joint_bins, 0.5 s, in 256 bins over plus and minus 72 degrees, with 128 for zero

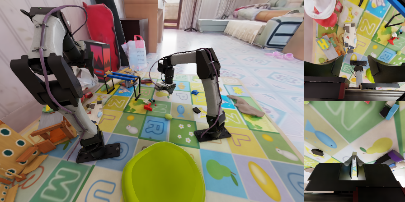R joints 26 119 99 -75 -6 -94, 349 -160 73, -12 5 -99, 86 50 -8, 9. L joints 11 85 110 -88 4 9, 270 356 300, 45 2 -89, 3 -100 -1, 87. Camera -300 100 550, 76 -14 -63, -17 -98 0

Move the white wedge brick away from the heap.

121 129 108 150 129 126 10 128 128 128 128 128 128 255
